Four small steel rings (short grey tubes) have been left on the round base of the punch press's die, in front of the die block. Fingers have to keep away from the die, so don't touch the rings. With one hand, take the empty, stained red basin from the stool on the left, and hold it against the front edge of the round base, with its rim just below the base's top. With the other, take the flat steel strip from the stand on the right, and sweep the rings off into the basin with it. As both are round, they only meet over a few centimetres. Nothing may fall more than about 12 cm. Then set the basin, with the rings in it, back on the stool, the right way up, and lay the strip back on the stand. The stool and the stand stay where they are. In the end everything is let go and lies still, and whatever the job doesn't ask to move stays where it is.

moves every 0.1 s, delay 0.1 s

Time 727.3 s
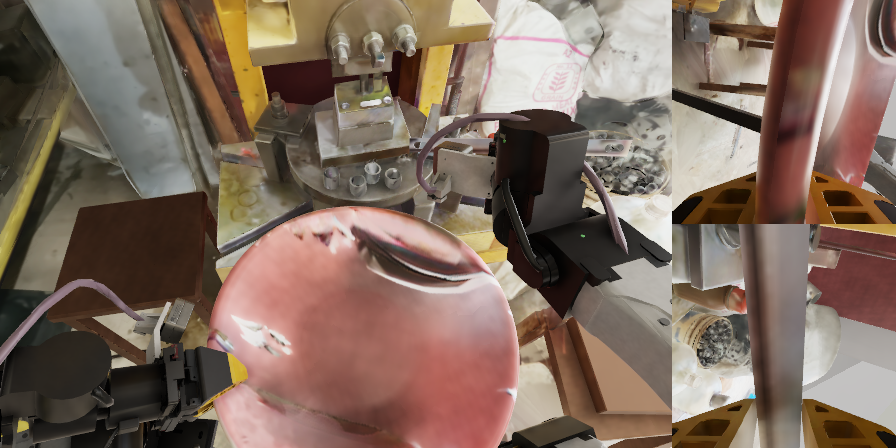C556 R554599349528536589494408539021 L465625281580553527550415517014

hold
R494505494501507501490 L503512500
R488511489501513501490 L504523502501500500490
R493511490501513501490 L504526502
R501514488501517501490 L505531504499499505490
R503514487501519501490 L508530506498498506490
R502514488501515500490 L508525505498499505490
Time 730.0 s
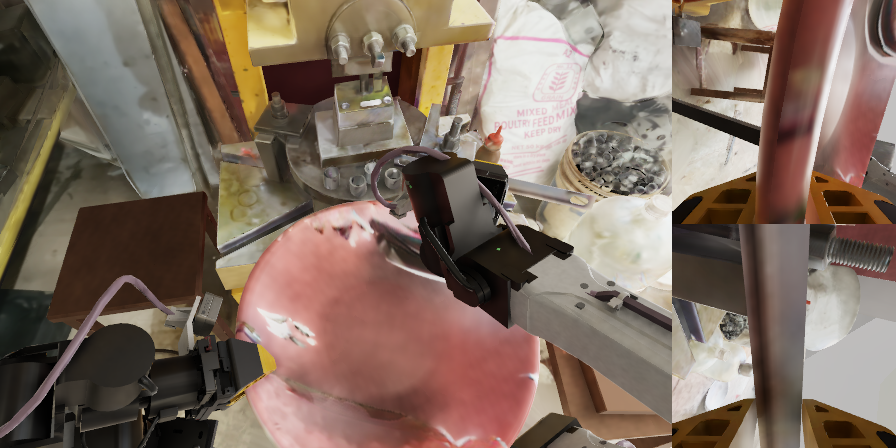C556 R547610344547535581504407538021 L473627285581551529549414517014

L499506500
L499505501
L499504501
hold
hold
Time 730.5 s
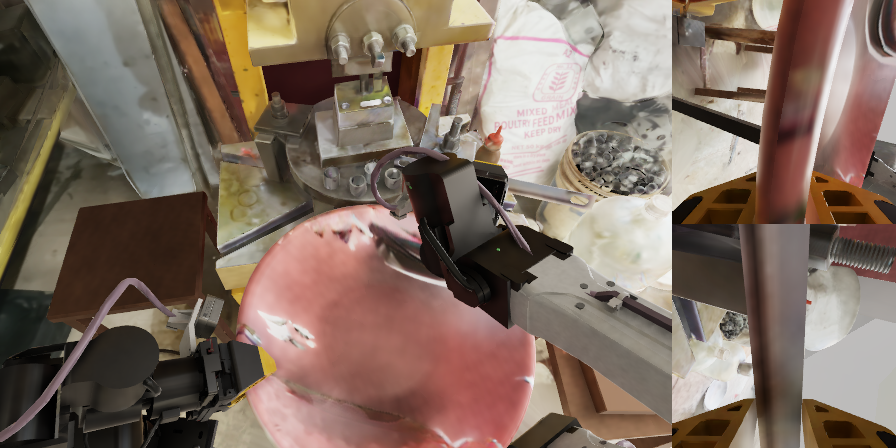C556 R547610344547535581503408538021 L473629285580553529550415517015

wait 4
R495500494500501501490 L500499500
R491500487 L500500500
R487497484501503503490
R484495484500502503490
R481494486500501504490
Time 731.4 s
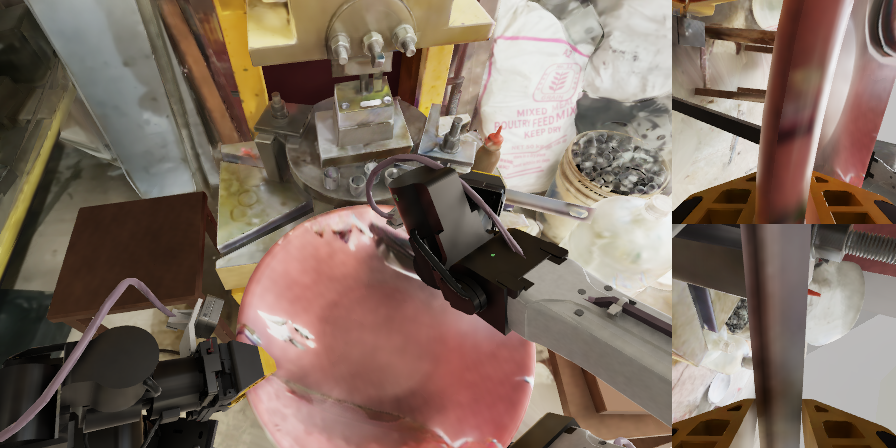C556 R546611339550536579504408540021 L473629285580553529550415517014

R479496487499500505490
R477496487498496508490
R475497487498492511490
R478501486496486510490
R482504483494480508490
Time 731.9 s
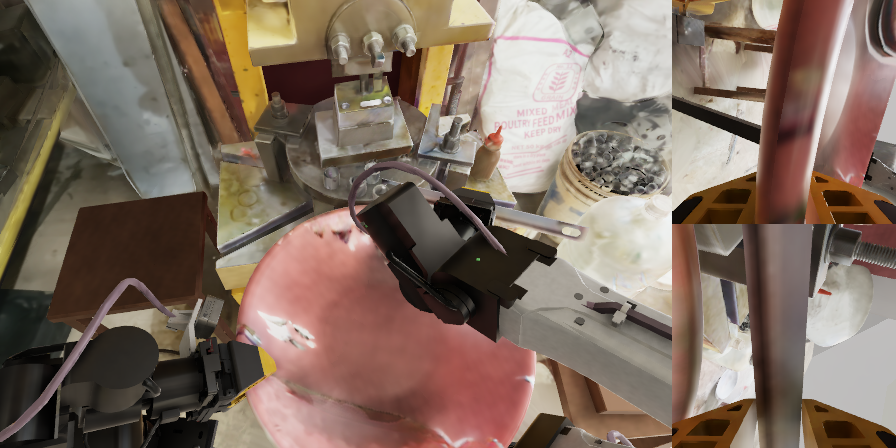C556 R540611332546542578505411545021 L473629285580552529549415518014

R494506481494479505490
R501508482493478502490
R488497488496478502490
R473485493499479502490
R468482497501482503490
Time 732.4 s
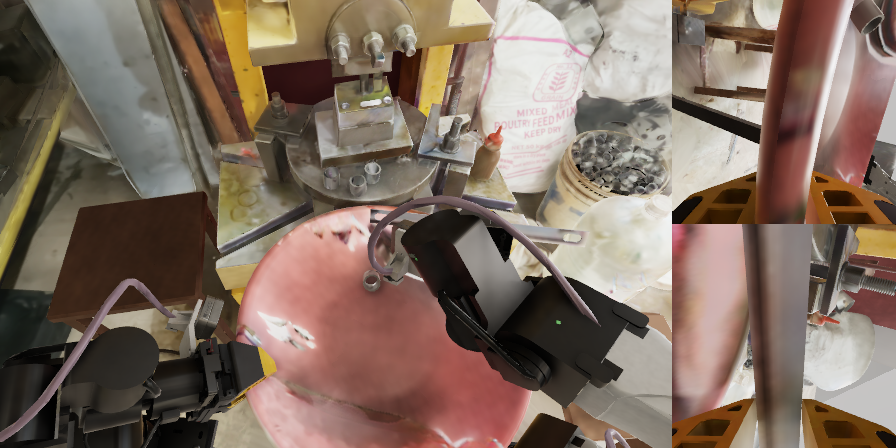C556 R538611324524548585500413549021 L473630285580553529549415518014

R463483500502483504490
R460479503503484505490
R456479504503484506490
R454481506503484506490
R454483506502485506490
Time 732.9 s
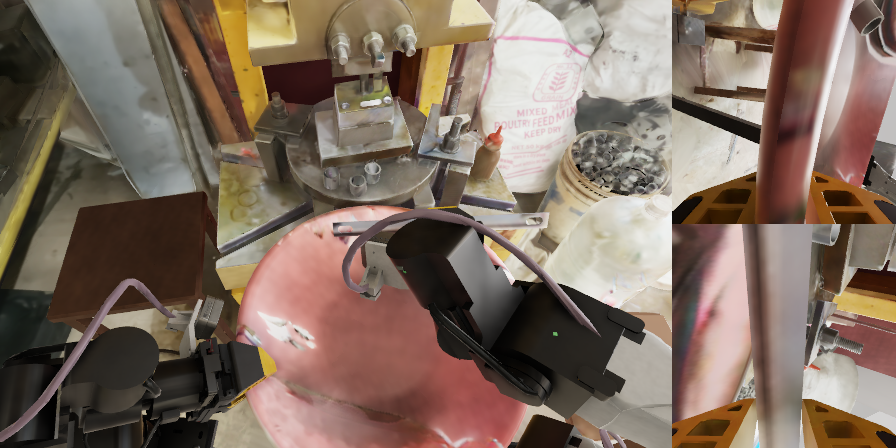C556 R525608324505547588492412547021 L473630285580553529549415518014

R454484505502485506490
R452483505502484507490
R451482505502483507490
R450482505502483507490
R448482504502482507490
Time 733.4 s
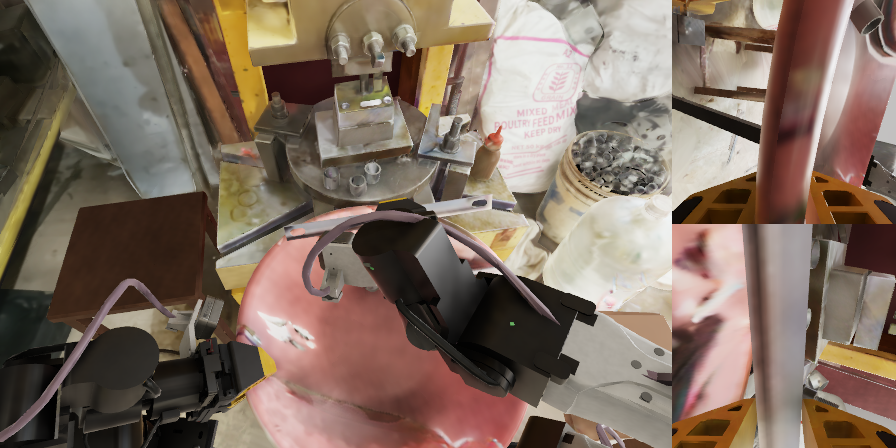C556 R509606326488544589489411543021 L473630285580553529549415518014

R448483504502482507490
R448483503502482507490
R448484503502482507490
R447483503503481507490
R446483502503481507490
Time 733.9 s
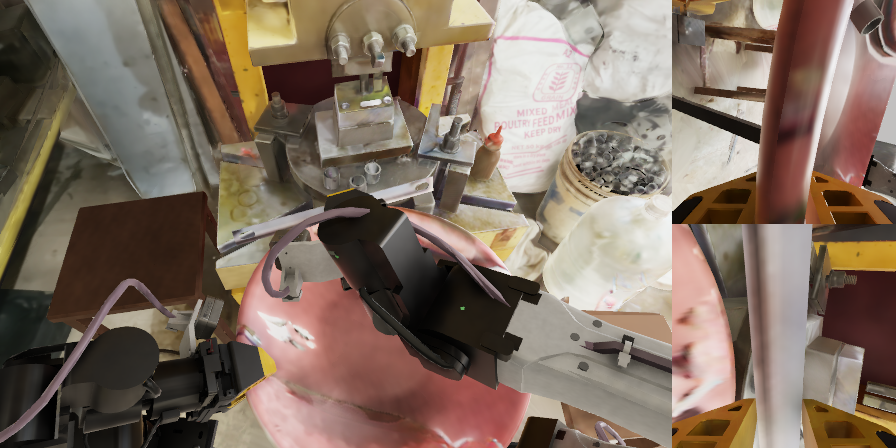C556 R491605329467540585487409538021 L473630285580553529549415518014

R446484501503481507490
R446484501503480507490
R447485501503481507490
R459485499503484506490
R463486498503485506490
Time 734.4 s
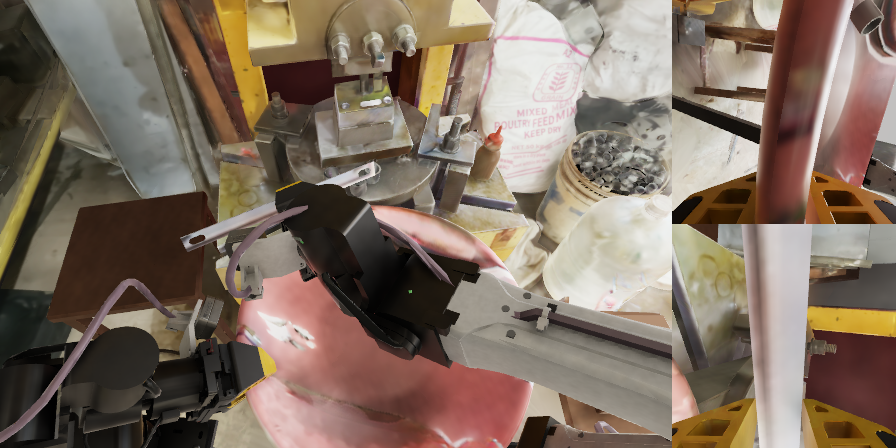C556 R475604331450536579486407533021 L473630285580553529549415518015

R464485498503486506490
R464486499502487506490
R469487498502489506490
R473488498501489507490
R475489497500490508490
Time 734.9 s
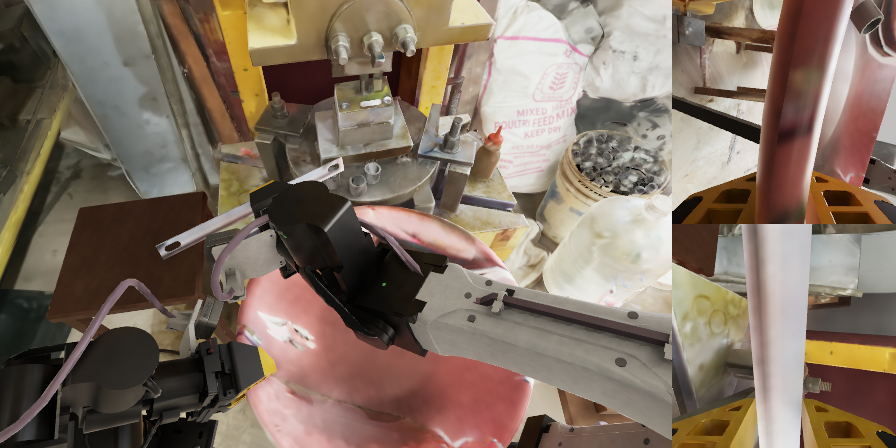C556 R467604331441532574486406530021 L473630285580553529550415518014

R477490498500490508490
R479491499499491508490
R481493499499492508490
R481495498498492507490
R483497499498493507490
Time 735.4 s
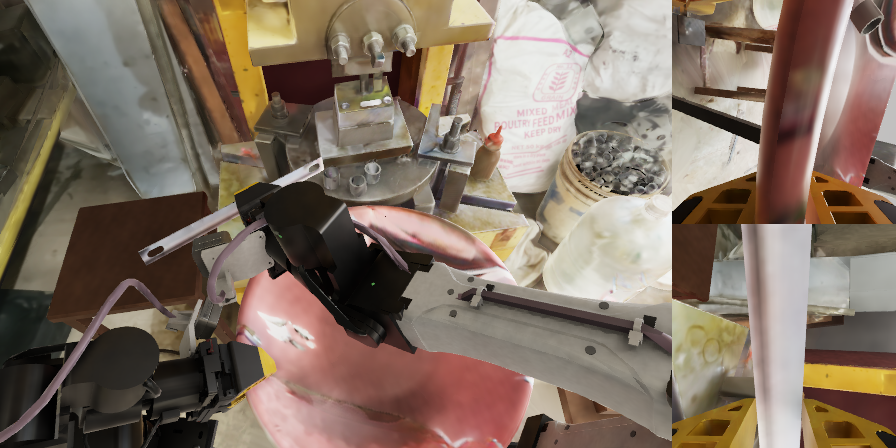C556 R462604330434528570490405529021 L473630285580553529550415518014

R486497499498494506490
R490495500498495505490
R492496500498496503490
R493495500498497503490
R494495501499497503490
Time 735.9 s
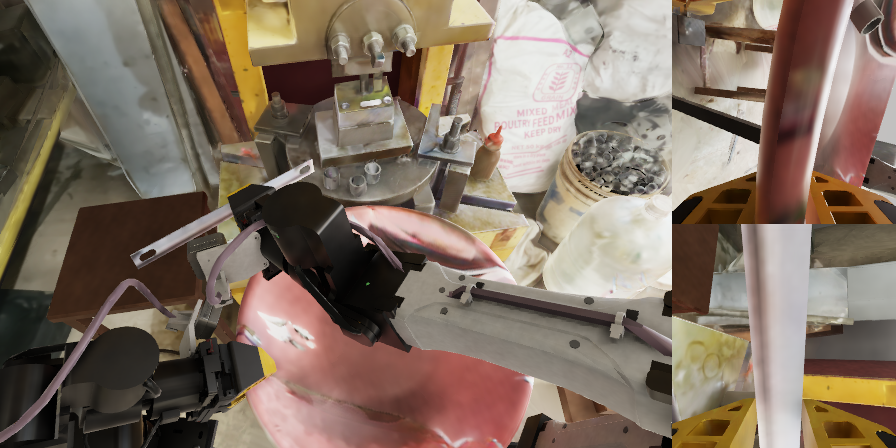C556 R460605330431527567491405529021 L473630285580553529550415518014

R494495501499498503490
R494495501499498503490
R495493501500499503490
R497491501
R498492502
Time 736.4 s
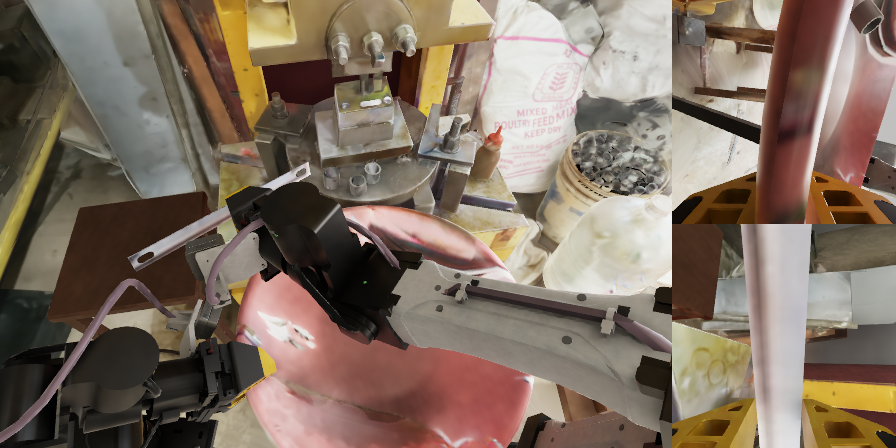C556 R459605330430528565492405531021 L473630285580553529550415518015

R500495501
R500498501
hold
hold
R504505501501498499490
R508511503502497498490
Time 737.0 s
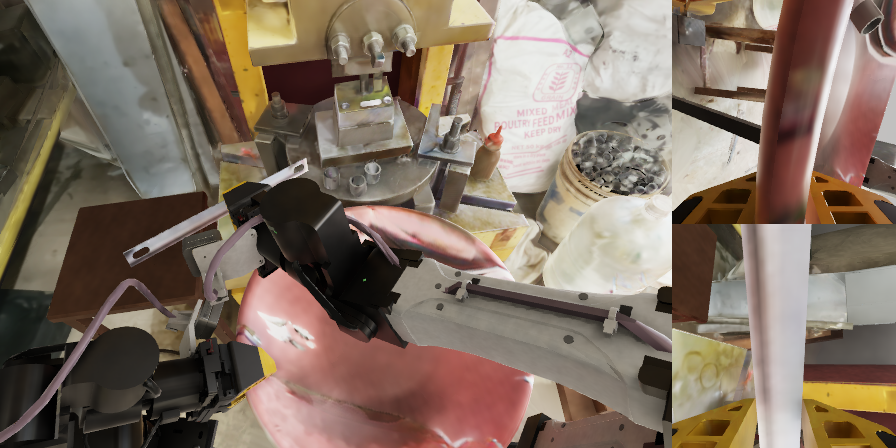C556 R458603330429525565494405530021 L473630285580553529550415518014

R512518502502496496490
R514528498501495494490
R518527495500494494490
R521519495500494496490
R525512495501494497490
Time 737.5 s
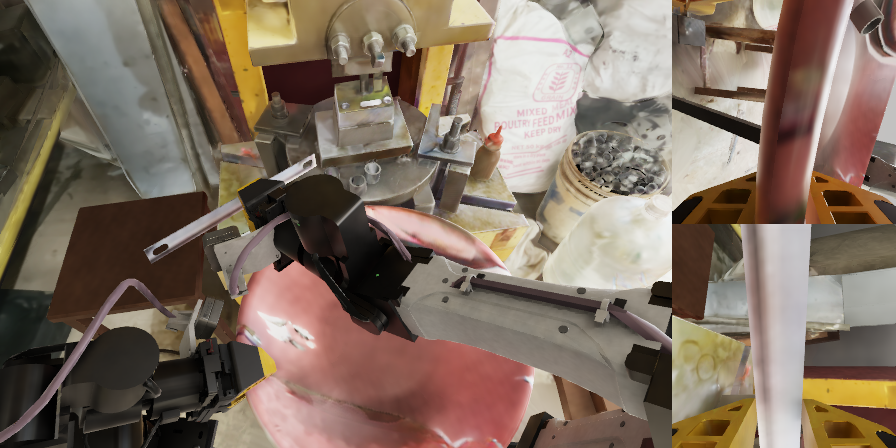C556 R463608334427525564492405529021 L473630285580553529550415518014

R528504493501494498490
R531503493501495497490
R535505497501498496490
R539507501502501496490
R536509499501500496490
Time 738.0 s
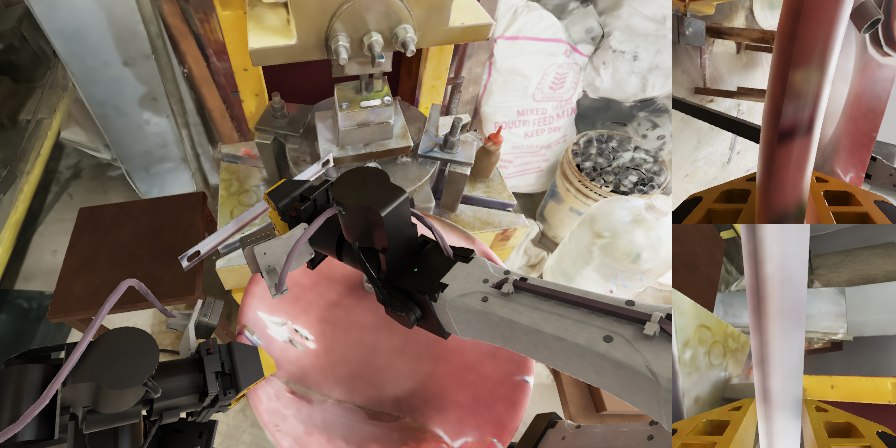C556 R472607334423525559491404528021 L473630285580553529550415518014

R531511495500499496490
R527511494499498496490
R516511498498504496490
R505511501497509497490
R500511508497517497490
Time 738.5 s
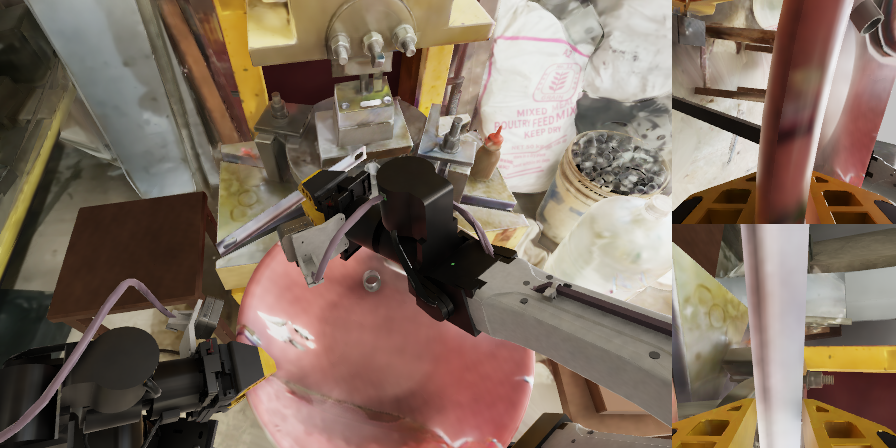C556 R482607337426526562490404528021 L473630285580553529550415518014

R498509516497523497490
R498508523498528498490
R501507526498530498490
R504507526498532498490
R505506526497532498490
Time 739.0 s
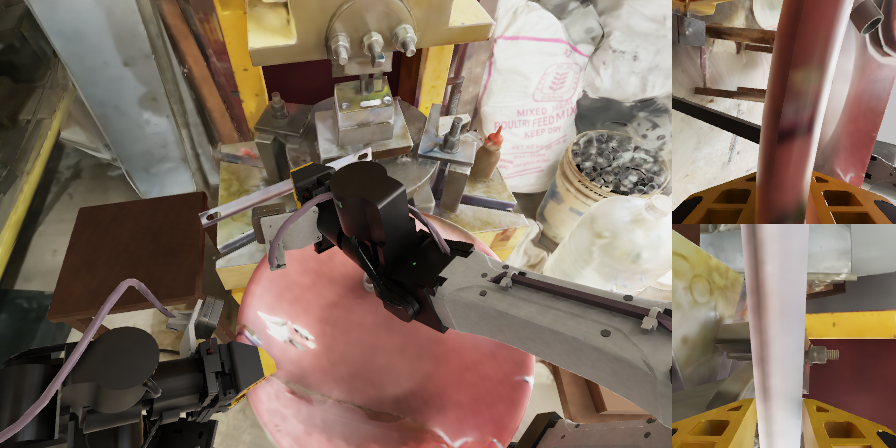C556 R478608344445528578496405531021 L473630285580553529550415518014

R506507519497531498490
R507507512496529497490
R507507497494524496490
R507507486493520497490
R507503477494515499490
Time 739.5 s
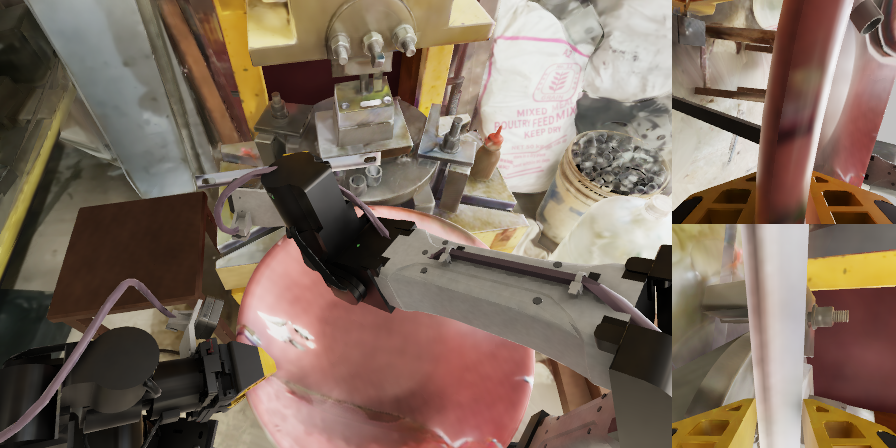C556 R478609349474535590501407537021 L473630285580553529550415518014

R507500473495511500490
R507499471495507501490
R508493471496505502490
R509488472497504503490
R509486472498503504490
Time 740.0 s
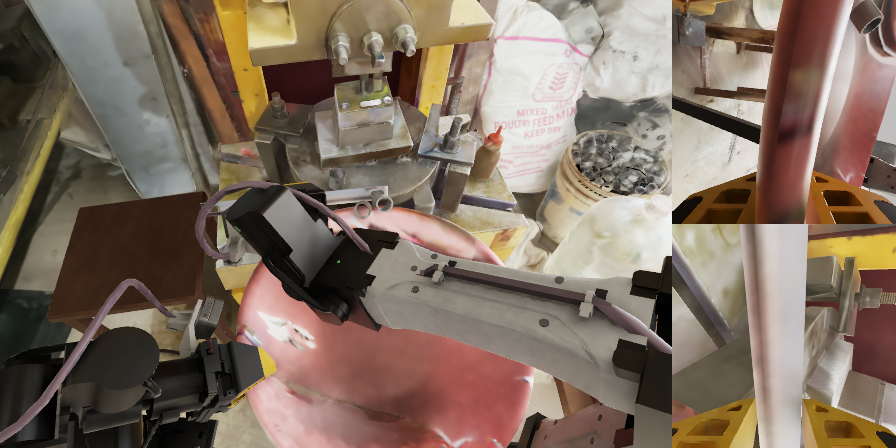C556 R480615338484549586498413549021 L473630285580553529550415518014

R509490471498501503490
R510495470497500502490
R523491480495499500490
R536488490494499498490
R531489495496499498490
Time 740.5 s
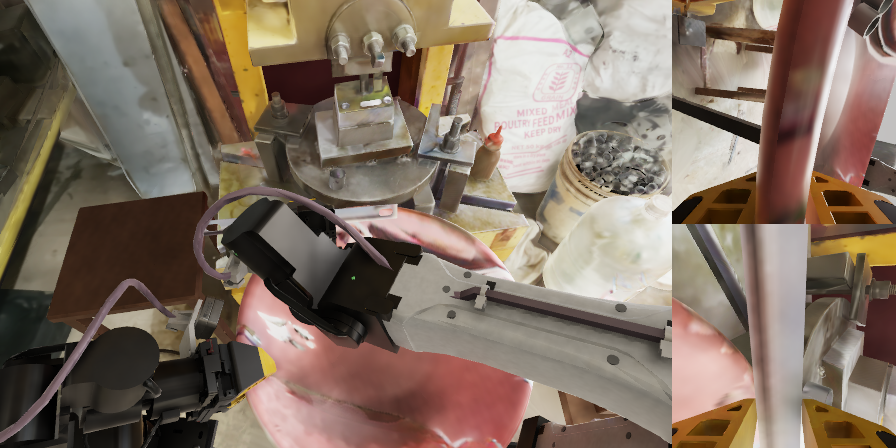C556 R484612330483555581498417556021 L473630285580553529550415518014

R534489497495499499490
R535492495493498498490
R540492495492499499490
R540490495492500501490
R539493495491500502490
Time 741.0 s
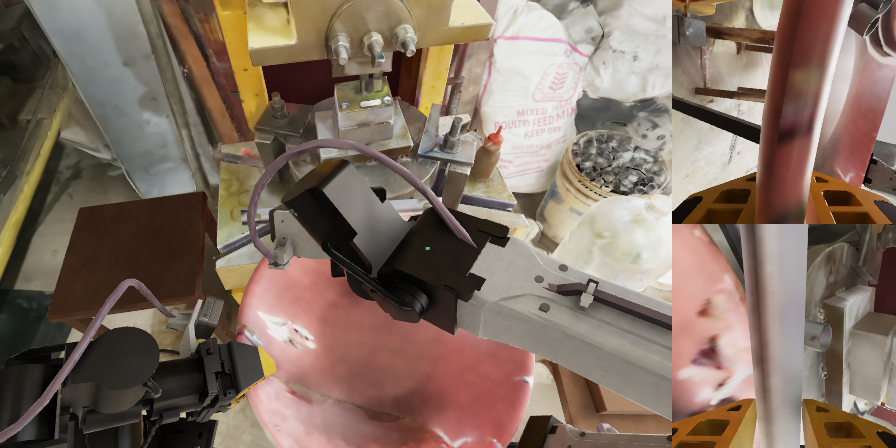C556 R498609330485563577500423563021 L473630285580553529550415518015

R538495495491501503490
R538494495492502505490
R538492494493502506490
R538493494493503506490
R538496493493503506490
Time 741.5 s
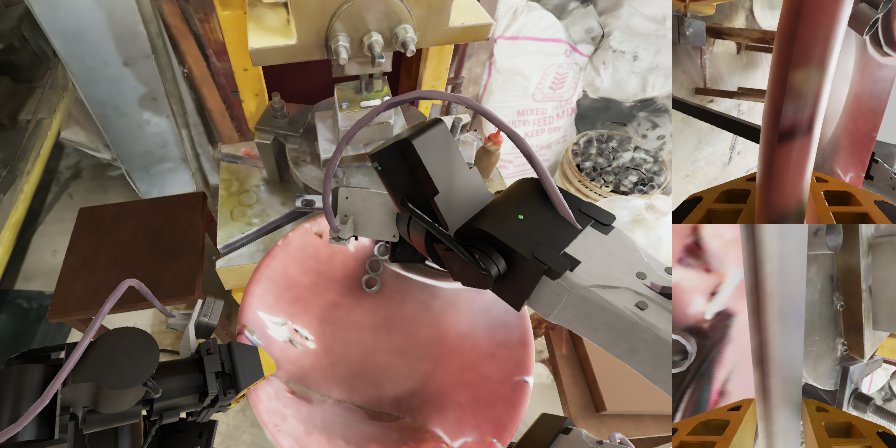C556 R518608331489572568511433573021 L473630285580553529550415518015

R537499493494503506490
R537501492494504506490
R536505491493504505490
R535510489492504505490
R535514489493504504490
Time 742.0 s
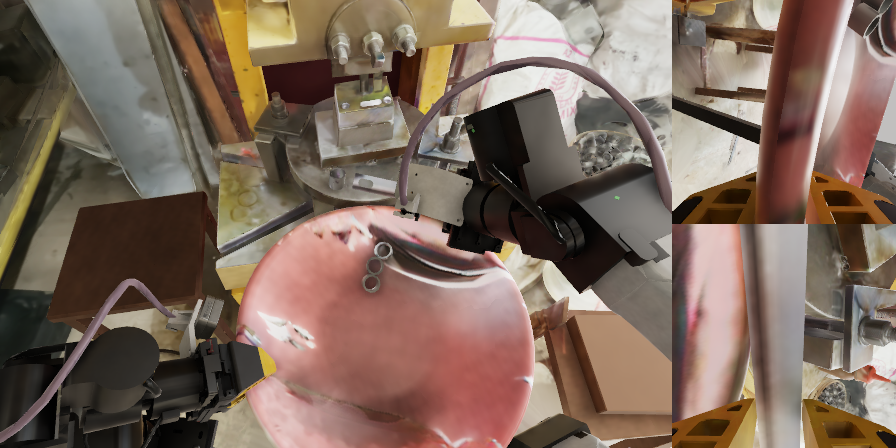C556 R535607331492577564525440576021 L473630285580553529550415518015

R534516488493504504490
R531520487492503503490
R525524486491502503490
R519523487492501502490
R509520488493499501490
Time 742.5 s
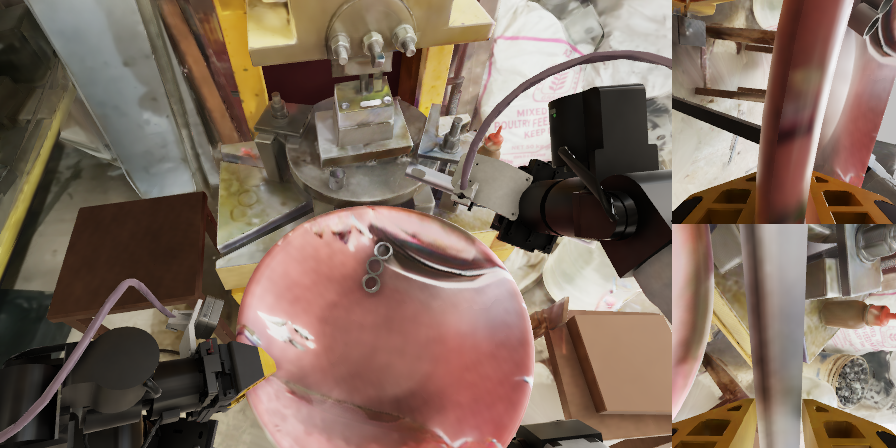C556 R552610331496580560540446574021 L473630285580553529550415518015

R507520488494498501490
R507520488494498501490
R508521488493499501490
R505518489494499501490
R504519489494499501490
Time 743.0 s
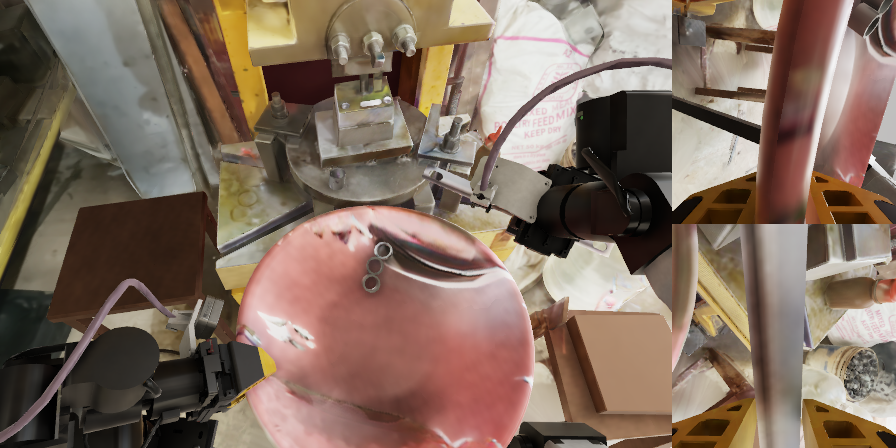C556 R556611331496581559543448574021 L473630285580553529550415518015

R504520489494499501490
R505520489493499501490
R504519489494498501490
R501518490494498501490
R498519490494497500490
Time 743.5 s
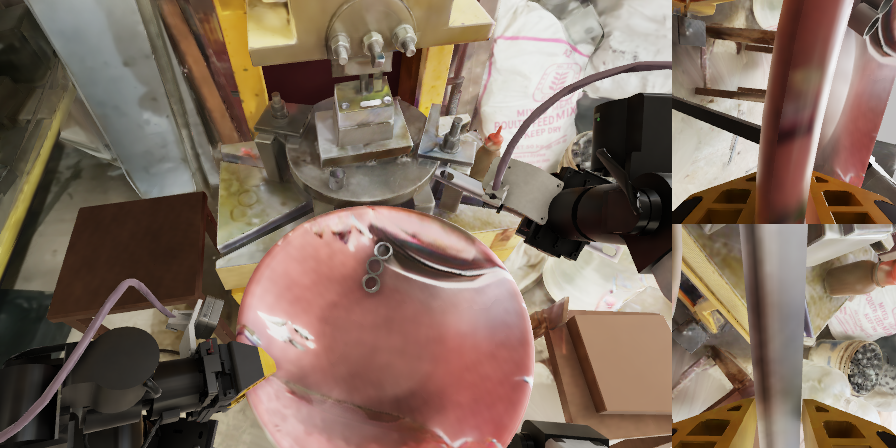C556 R559612330497581558545449573021 L473630285580553529550415518015

R496518490494497500490
R496518490494497500490
R497517491494497500490
R497517491494497500490
R497513493496498500490
R498507495497498500490
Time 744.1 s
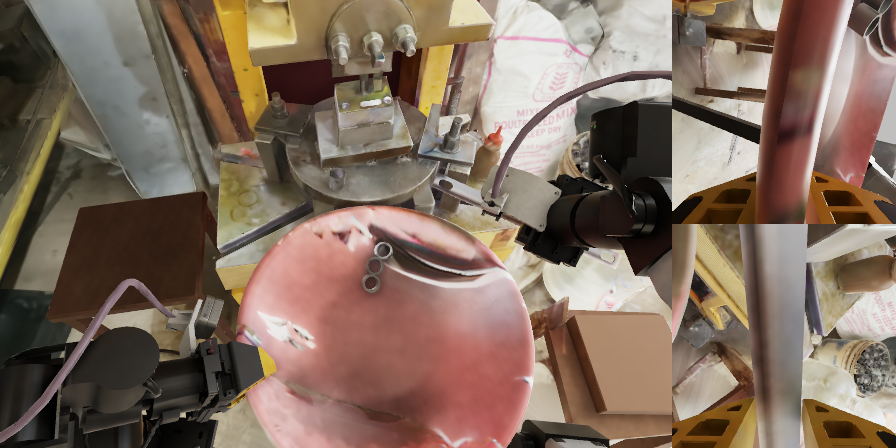C556 R559615328496583555544452576021 L473630285580553529550415518015

R498503497
hold
hold
hold
R487494501504497500490
R474488502507493499490
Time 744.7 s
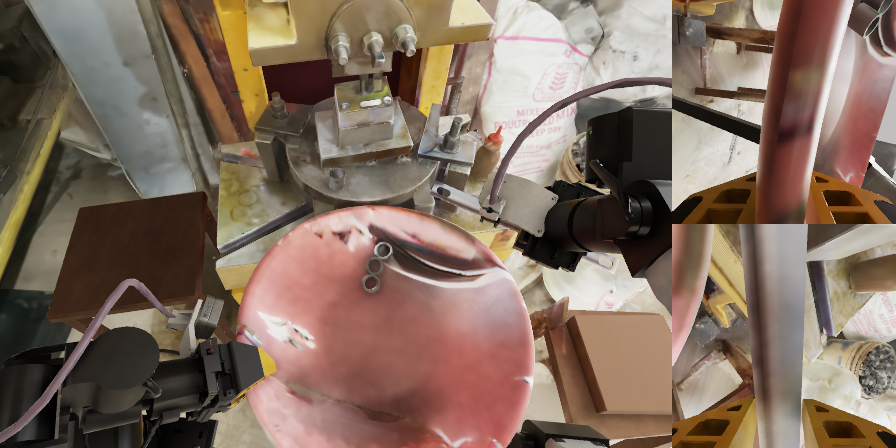C556 R558617327495584554542453577021 L473630285580553529550415518015

R465484502510491498490
R465481502511492498490
R467483501511493498490
R468485502510493498490
R468486502510493498490
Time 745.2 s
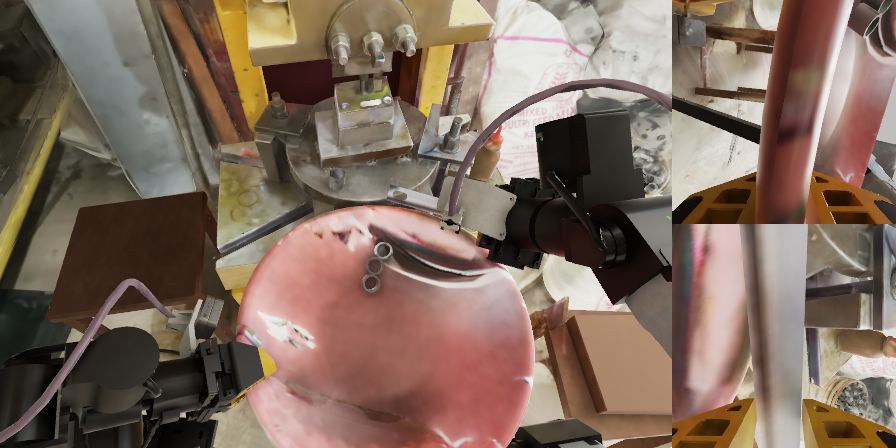C556 R542612328485578561527444578021 L473630285580553529550415518015

R467486502511494499490
R467486502511494499490
R468486501511494499490
R468487502511494498490
R468488503511494498490
